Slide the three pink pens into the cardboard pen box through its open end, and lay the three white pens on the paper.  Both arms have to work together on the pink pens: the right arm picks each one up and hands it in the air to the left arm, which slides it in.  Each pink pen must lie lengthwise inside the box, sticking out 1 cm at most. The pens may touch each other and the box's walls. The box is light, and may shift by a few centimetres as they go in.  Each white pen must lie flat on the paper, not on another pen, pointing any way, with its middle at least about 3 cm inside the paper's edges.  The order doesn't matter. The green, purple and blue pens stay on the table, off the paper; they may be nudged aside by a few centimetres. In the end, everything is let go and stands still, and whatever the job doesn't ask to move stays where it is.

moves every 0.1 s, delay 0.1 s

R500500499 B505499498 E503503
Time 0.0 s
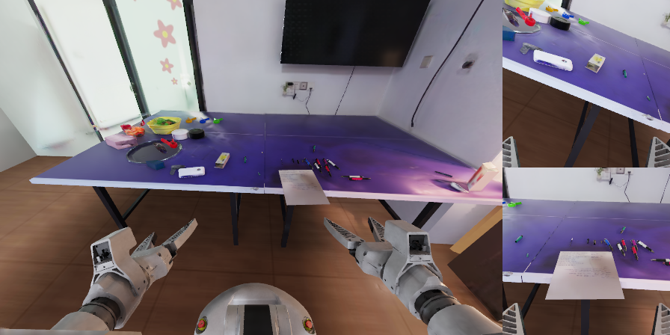C533 R574603337501532595600497500119e553564172 L445609332502539592594468511119e459562170 E500533

B510497497
B514496496
B518495496
B520494495
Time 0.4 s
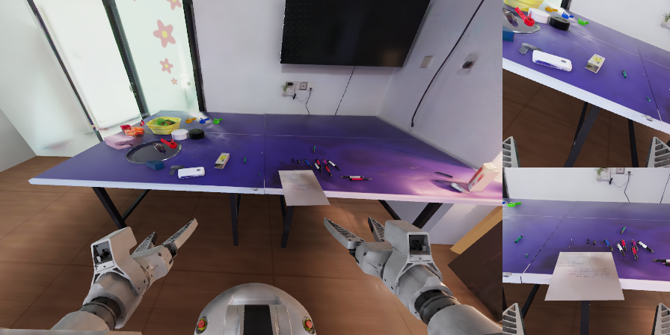C533 R573602340501532595600497501119e553563176 L444608334502539592594468512119e459561173 E500533

B521494495
B521493495
B521493495
B521493495
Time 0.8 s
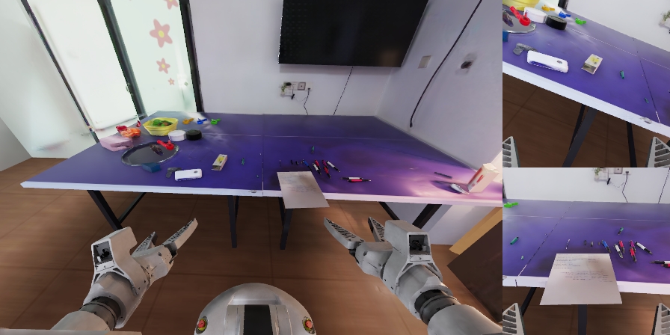C534 R573602338501532595600497500119e553563174 L445609333502539592594468512119e459561171 E500533

B521493495
B521493495
B521493495
B521493495
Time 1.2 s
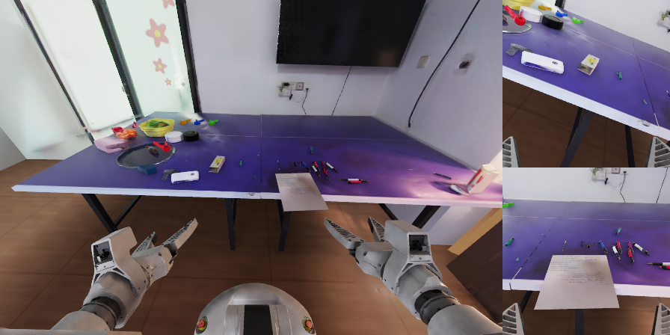C533 R573601335501532595600497500119e551562171 L445607330503539592594468511119e458560169 E500533

B521493495
B521493495
B521493494
B521493494
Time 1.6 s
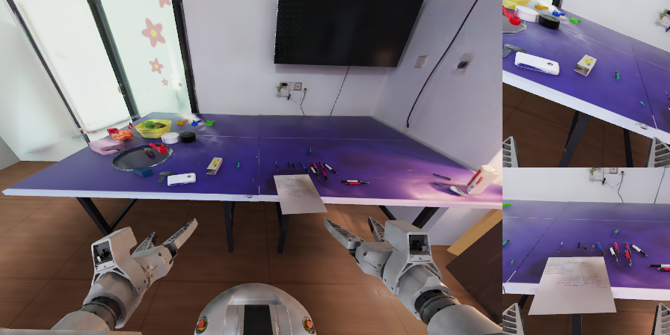C533 R574603338502532595600497499119e551564174 L445609334503539592594468511119e458562173 E500533

B521493495
B521493495
B520493495
B520493495
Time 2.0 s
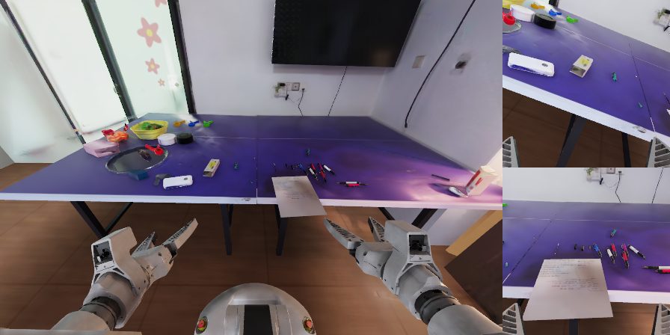C533 R574599339502532595600497499119e552560175 L445606335503539592594468511119e458559174 E500533

B520494495
B521494495
B521494495
B521493495
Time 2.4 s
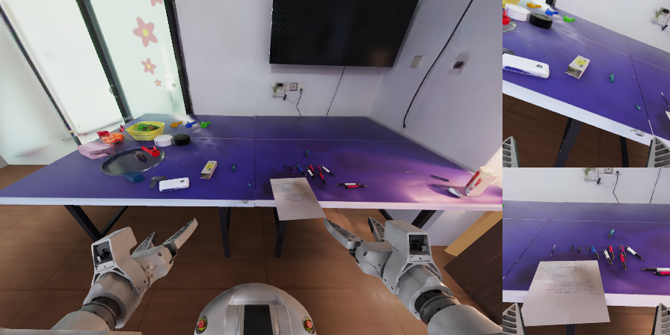C533 R574599338502532595600497499119e551560174 L445606334503539592594468511119e458559173 E500533

B521493494
B521493494
B521493495
B521493495
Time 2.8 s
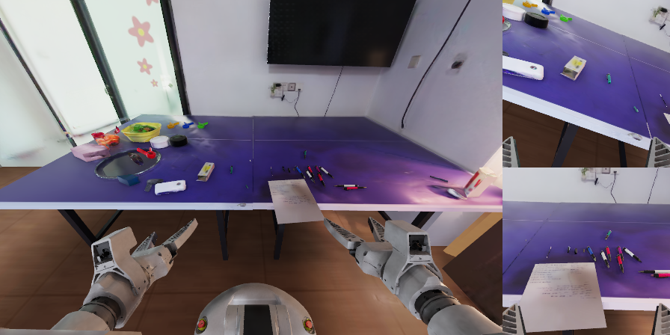C533 R574603339501532595600497500119e553564174 L446610334502539592594468512119e460562172 E500533

B521493495
B521493495
B521493495
B521493495
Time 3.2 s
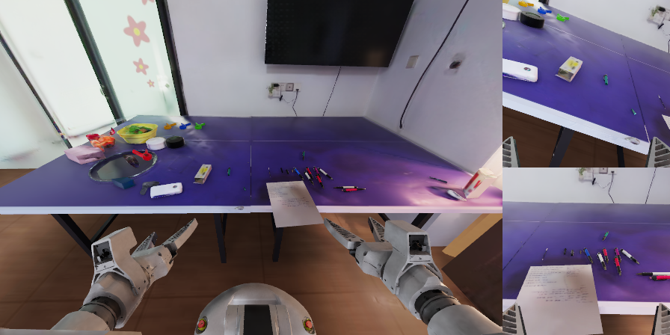C533 R573603340501532595600497500119e552564175 L444609334502539592594468512119e459562173 E500533

B521493495
B521493495
B521493495
B521494495
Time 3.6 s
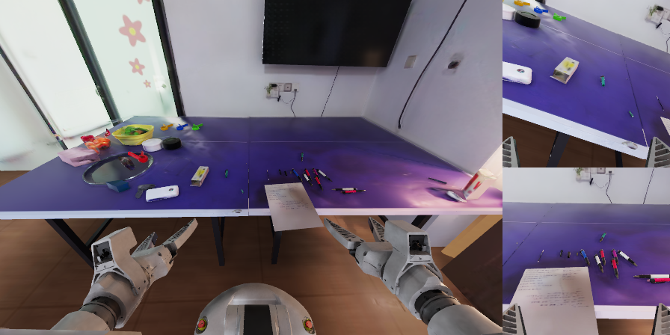C533 R573604337501532595600497500119e551565173 L444610333503539592594468511119e458563171 E500533

B521494494
B521494494
B521493495
B521493495
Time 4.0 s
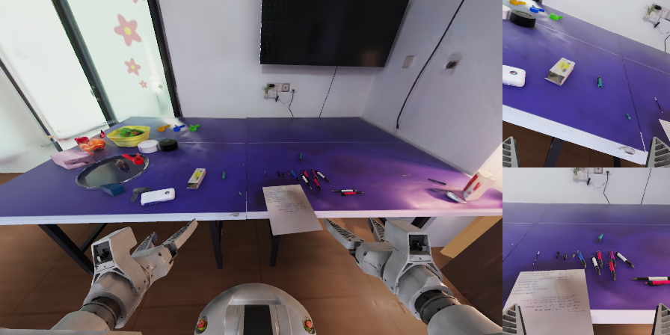C533 R573603338501532595600497500119e552564173 L445609333502539592594468512119e459562172 E500533

B521493495
B521493495
B521493495
B521493495
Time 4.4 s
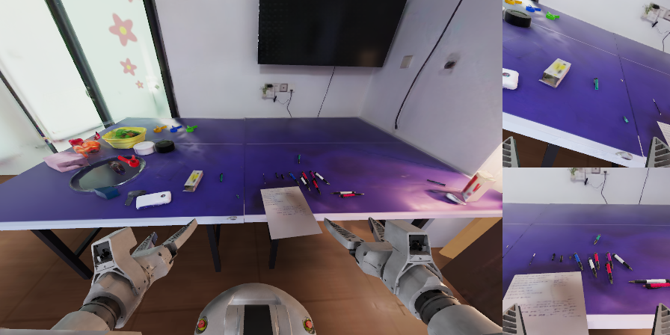C533 R571603337501532595600497500119e549564173 L443610333503539592594468511119e456563171 E500533

B521493495
B521493495
B521493494
B521493494
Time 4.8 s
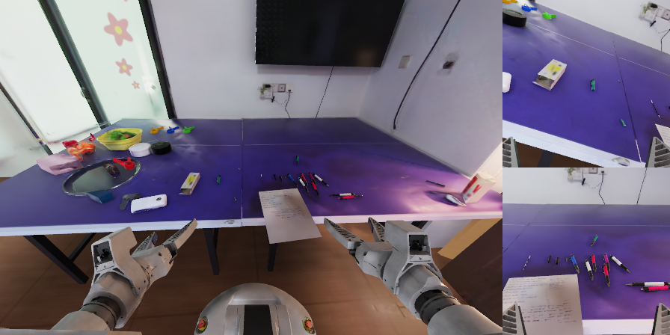C533 R574603338501532595600497500119e553564174 L445609333502539592594468512119e460562172 E500533

B521494495
B521494495
B521494495
B521493495
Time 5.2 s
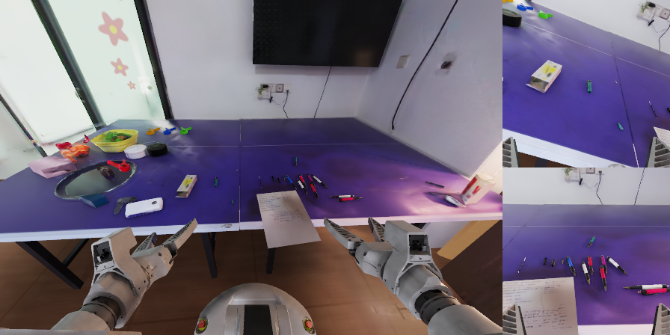C533 R570606341500532595600497501119e551567176 L441612334501539592594468513119e457565173 E500533

B521493495
B521493495
B521493495
B521493494
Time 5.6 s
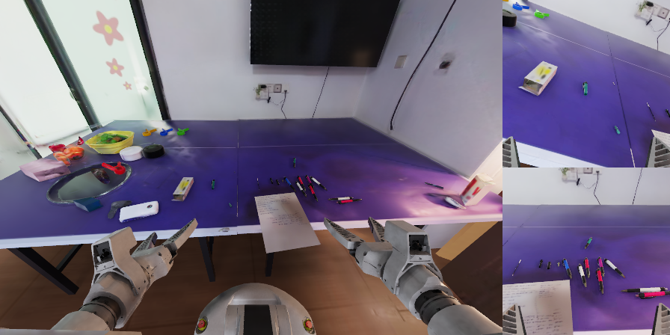C533 R570600338501532595600497500119e549561173 L441607332502539592594468512119e455560171 E500533

B521493494
B521493495
B521493495
B521494495
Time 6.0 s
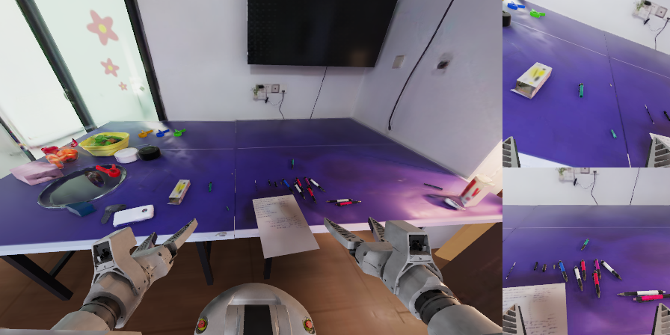C533 R576601339500532595600497501119e556562174 L447608332501539592594468512119e463561171 E500533

B521494495
B521494495
B520493495
B520493495
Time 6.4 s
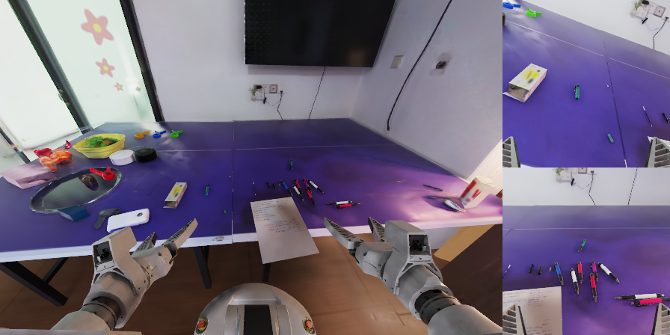C533 R573601337502532595600497499119e551562173 L445608333503539592594468511119e458561172 E500533

B521493495
B521493495
B521493495
B521493494
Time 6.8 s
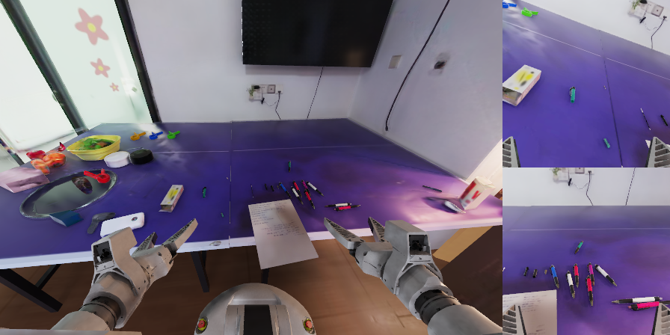C533 R571602338501532595600497500119e549563173 L443608333503539592594468511119e456561172 E500533

B521493495
B521494495
B521494495
B521494495
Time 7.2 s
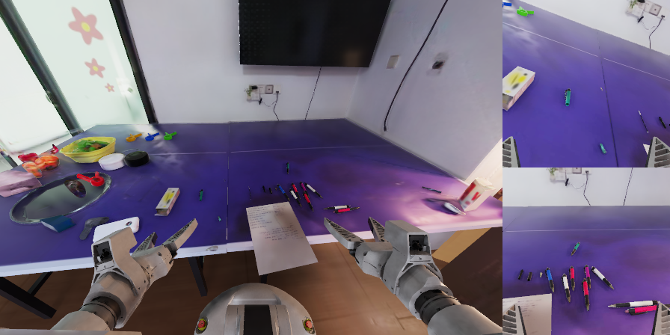C533 R574601333500532595600497501119e554562169 L446607327502539592594468512119e461560166 E500533

B521493494
B521493494
B521493495
B521493495
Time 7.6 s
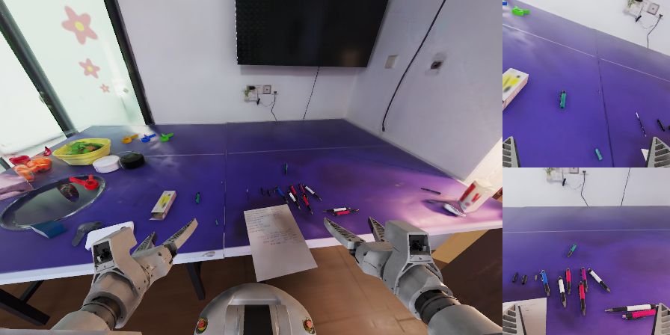C533 R570600335502532595600497499119e547561171 L441606331503539592594468511119e454559170 E500533

B521493495
B521494495
B521494495
B521494495
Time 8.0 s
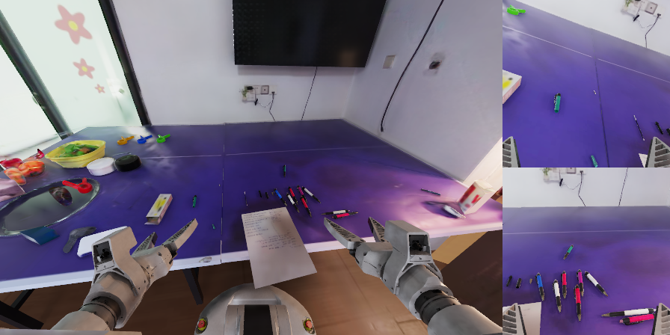C534 R574603337501532595600497500119e553564172 L445610332502539592594468511119e459563171 E500533

B521493495
B521493494
B516495496
B512496497
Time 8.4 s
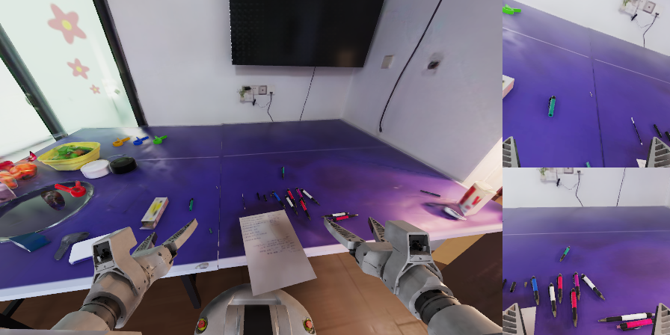C533 R575599339501532595600497500119e554559174 L446605333502539592594468512119e461558172 E500533

B507497499
hold
hold
hold
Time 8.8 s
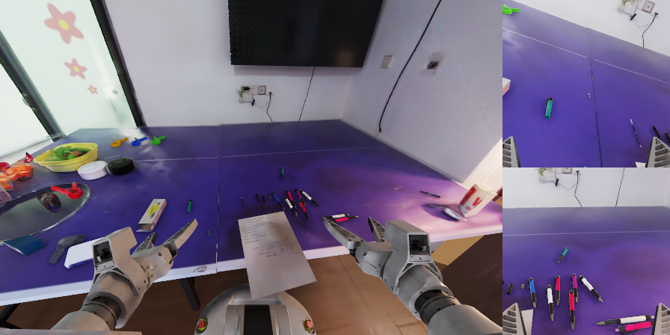C532 R574600339501532595600497500119e553561174 L446606334503539592594468511119e459559173 E500533

hold
R499501502499499500460
R499502504498497500460
R497502508497494500460
R495503511496492500460
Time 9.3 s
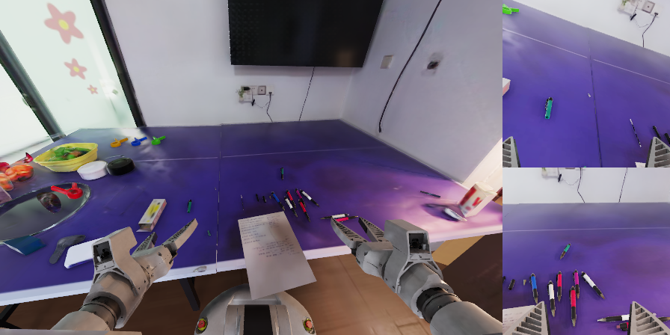C532 R574601339499535594600497503070e555564177 L446606334503539592594468511119e459559173 E500533

R493504516495490500463
R492505519494488499487
R491505523493485498500
R490505526492483498500e564550574
